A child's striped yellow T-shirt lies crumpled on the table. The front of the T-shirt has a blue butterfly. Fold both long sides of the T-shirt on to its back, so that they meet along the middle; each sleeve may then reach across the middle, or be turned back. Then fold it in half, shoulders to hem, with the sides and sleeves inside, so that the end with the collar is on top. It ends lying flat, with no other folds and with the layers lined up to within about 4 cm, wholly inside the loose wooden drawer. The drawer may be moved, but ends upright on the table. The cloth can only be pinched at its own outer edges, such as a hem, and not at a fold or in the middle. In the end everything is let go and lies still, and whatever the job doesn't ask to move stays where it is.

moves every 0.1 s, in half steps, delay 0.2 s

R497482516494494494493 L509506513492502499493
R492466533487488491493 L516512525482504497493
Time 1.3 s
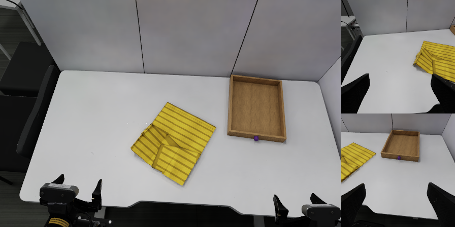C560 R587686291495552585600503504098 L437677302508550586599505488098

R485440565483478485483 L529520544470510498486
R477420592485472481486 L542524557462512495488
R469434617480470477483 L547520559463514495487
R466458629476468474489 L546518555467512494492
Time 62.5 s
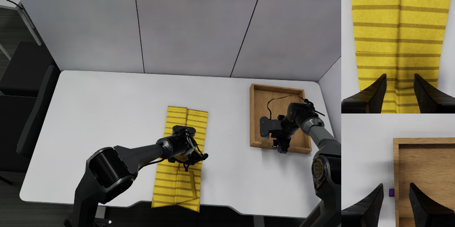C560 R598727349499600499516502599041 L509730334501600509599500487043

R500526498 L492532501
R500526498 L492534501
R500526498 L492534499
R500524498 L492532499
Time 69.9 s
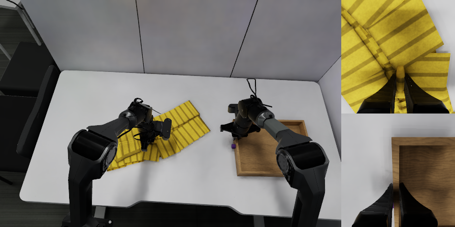C560 R564733358501600498600499494008 L480737356508600497486498401012

R482504499 L506494504500506498490
R486504497 L506494504
R486504497 L506494504
R486504497 L506494504
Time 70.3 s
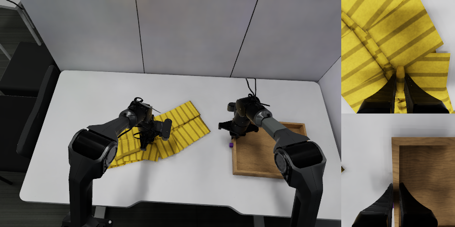C560 R563733359501600498600499491008 L480737356508600496483497401012

R486504497 L508494503
R486504497 L508494503
R486504497 L506494504
R488504497 L506494504
R490504497 L506494504
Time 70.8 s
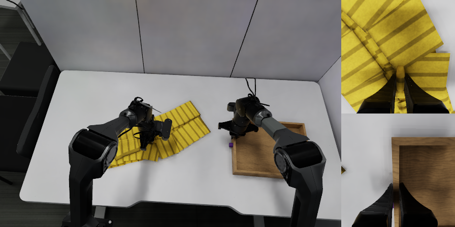C560 R563733359501600498600499491008 L480737356508600496483497402012

R494504496 L506494504
R496504496 L506494504
R496504496 L506494502
R496504496 L506496502
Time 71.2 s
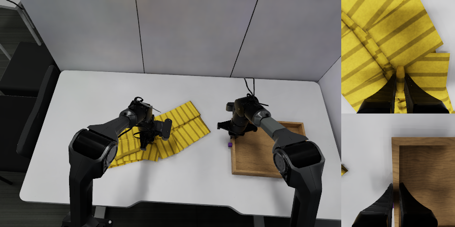C560 R562733359501600498600499492008 L480737356508600496482497402012

R496504496 L504496502
R496504496 L504496502
R496504496 L504496502
R498504496 L504496502
R500502496 L502496502
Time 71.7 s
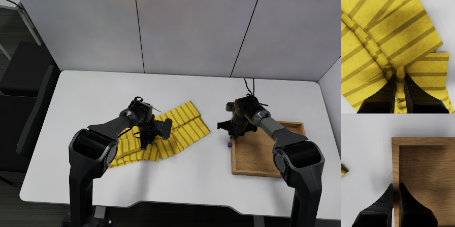C560 R562733359501600498600499492008 L481737356508600496482497402012

R500502496 L502496502
R500502498
hold
R500502498
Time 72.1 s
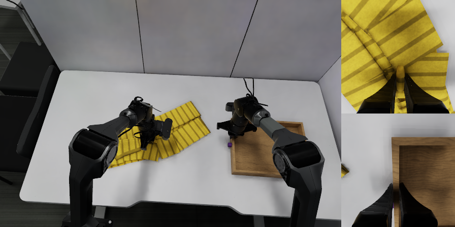C560 R562733359501600498600499492008 L481737356508600496482497402012

hold
hold
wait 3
R500502498500500500526 L500498500502500498522
R500502498500500500526 L500498500502500498522
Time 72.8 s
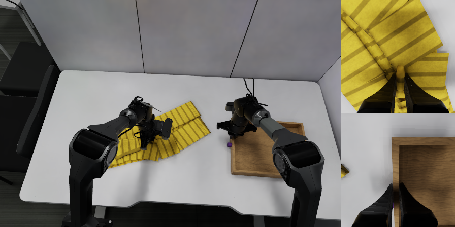C560 R561734359501600498600499491011 L481737356508600496482497402014

R502500500500500500518 L500500500502500500515
R508488505
R513482509506502502500
R513482511506502502500
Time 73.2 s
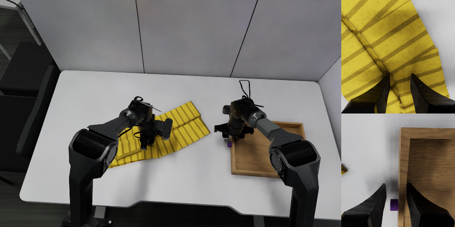C560 R560736357501600495600498493032 L481737356509600496482497402032

R515482511506502502500
R513454511506502502500 L496476500
R511430511506502502500 L494454500
R500422520514492503500 L486430499500486498500
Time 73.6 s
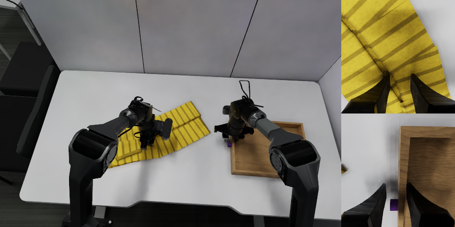C560 R560736357501600495600498493032 L481735356509600496482498402032

R486420529520482502500 L478414498500474498500
R467438547526470504500 L461410493500458498500
R453450562530464504500 L451414486500450496500
R438458579534460503500 L434424471500448496500
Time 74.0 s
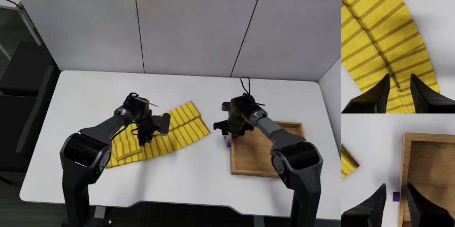C560 R557730359501600499600499500032 L479723356511599498493499400032

R430464588535460505500 L421434458498448496500
R436478587528462504500 L408446449496448494506
R442486583522466504500 L404454445496450494506
R444496579518470503500 L399468442496454494500
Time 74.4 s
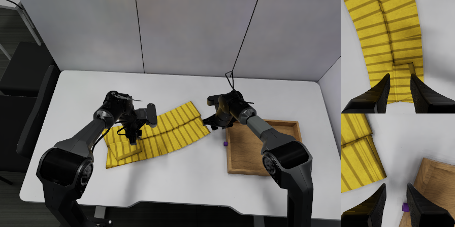C560 R542729370496599512597501525032 L464709350513599504525501403036

R444502575514472503500 L399478440496456494500
R456498559510478503500 L416488448498464494500
R469494546508482503500 L435494457498474496500
R490482533506490502500 L464500473498486496500
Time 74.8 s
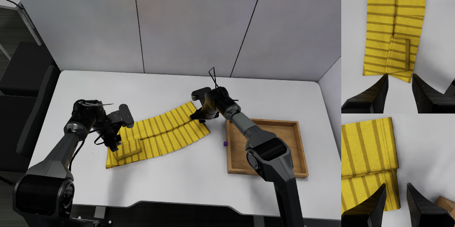C560 R532734380492598517592500539032 L449705343514599507546500411038

R504474524506496502500 L487502485498494498500
R511468517506500502500 L499502492
R513466517506502502500 L502502496
R513466517506502502500 L502502496
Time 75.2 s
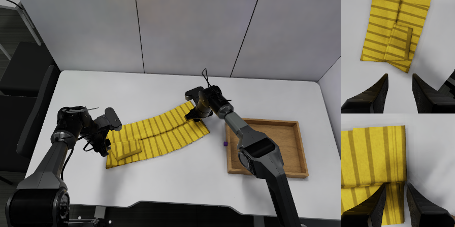C560 R529736382492598516590501543032 L444705340514599508551500414038

R513466515506502502500 L502502496
R513466515506502504500 L502502496
R513466515506502504500 L502502496
R515466515506502502500 L502502496
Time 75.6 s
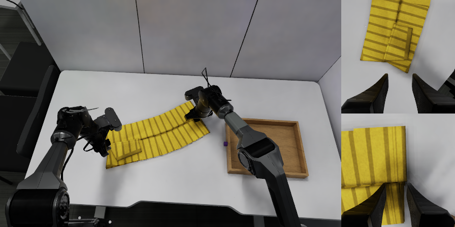C560 R529736382492598516590501543032 L444705340514599508551500414038

R515466517508502501500
R515468517508502501500
R515468515506502504500
R515466517506502504500
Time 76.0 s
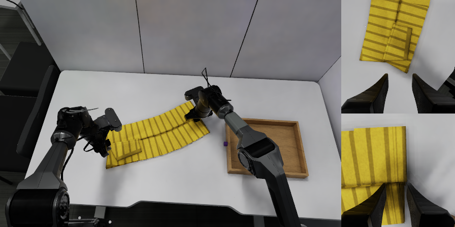C560 R529736382492598516590501543032 L444705339514599507551499414038

R500500500500500500500
hold
R502494504
R506492506
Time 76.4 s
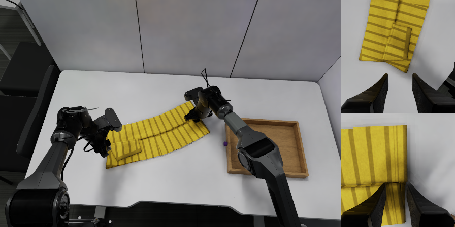C560 R528737381492599515590501544032 L444705339514599507551499414038

R511492507
R511492507
R511492507
R511492507
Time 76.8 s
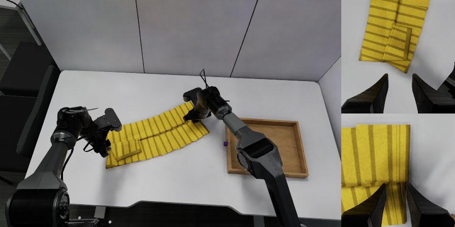C560 R527737381492599515590501544032 L444705339514599507551499414038

R511492507
R511492507
R511492507
R511480507506502502500
R511470509508500503500
R513470511508500503500
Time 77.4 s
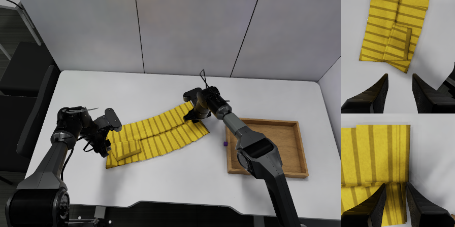C560 R528737380492598515590501544032 L444705339514599507551499414038

R513468517508500503500
R516466523508500503500
R516466523508500503500
R512468521508500503500
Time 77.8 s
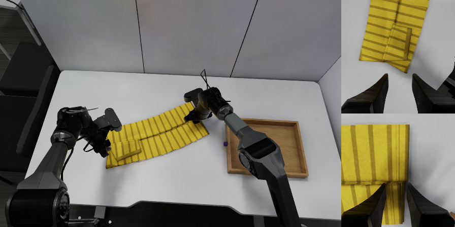C560 R529736380492598516590501544032 L444705339514599507551499414038

R507468517508500503500
R505468518508500503500
R503468518508500503500
R503470516508500503500
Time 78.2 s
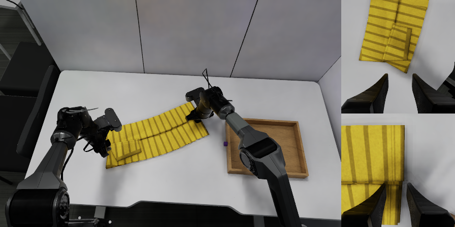C560 R530736381492598516590501544032 L444705339514599507551499414038

R503468516508500503500
R503470516508500503500
R503470516508500503500
R503470516508500503500
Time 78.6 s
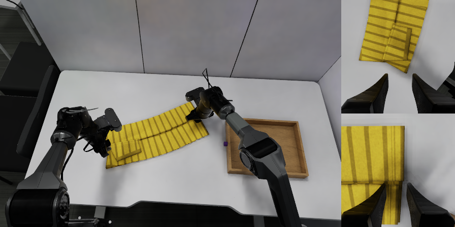C560 R530736381492598516590501544032 L444705339514599507551499414038

R503470516508500503500
R505472516506500504500
R505476514506500502500
R503484510
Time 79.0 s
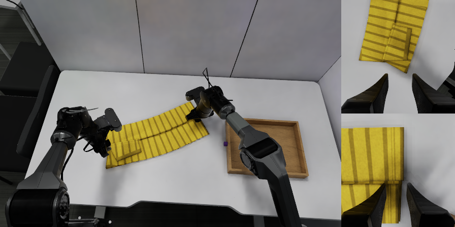C560 R530734382491598518590501544032 L444705339514599507551499414038

R501488508
R498488506
R498488506
R499486508
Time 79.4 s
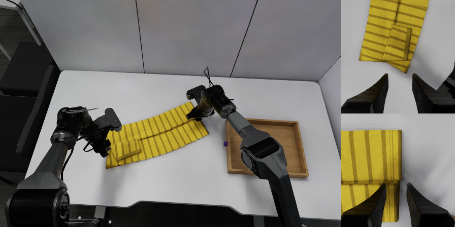C560 R530734382491598518590501544032 L444705339514599507551499414038

R498488506
R500488506
R498488506
R500488506
R500490506
R498488506
R500488506
R500490506
R500490506
R500488506
R500490506
R500498506
R500504506502502502500
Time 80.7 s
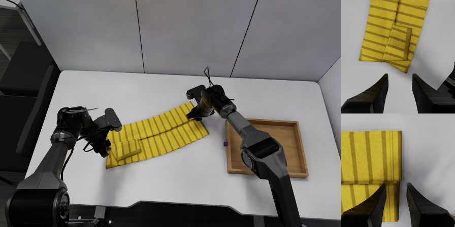C560 R530734382491598518590501544032 L444705339514599507551499414038

R500510506
R500514504502504500500
R502512504
R502516502
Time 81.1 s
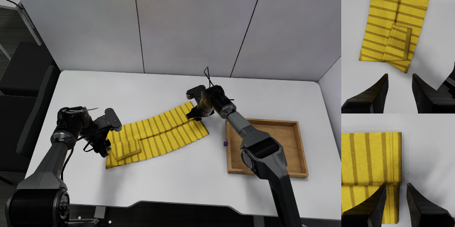C560 R530734383490598519590501544032 L444705339514599507551499414038

R502520502
R502518502
R504516498
R504514498
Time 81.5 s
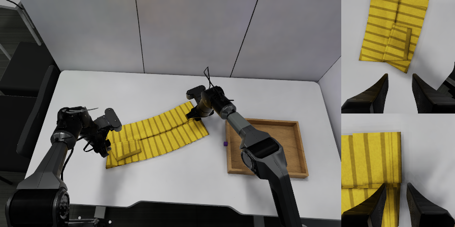C560 R529735383489597521590501543032 L444705339514599507551499414038

R504512498498502498468
R504510500498502498468
R504510500498502498482
R504508500498500498489
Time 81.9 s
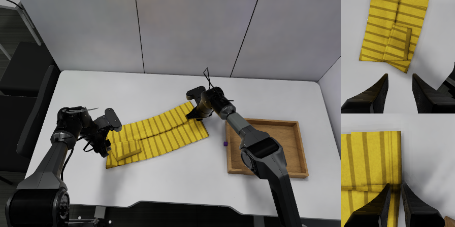C560 R529736383490597520590501543011 L444705339514599507551499414038

R504506500500500498489
R504504500500502498489
R504504500
R504504500
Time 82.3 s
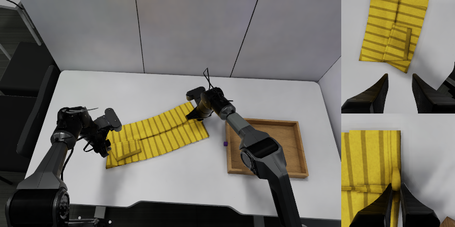C560 R530737383490597520590501543011 L444705339514599507551499414038

R504504500
R504504500
R504504500
hold
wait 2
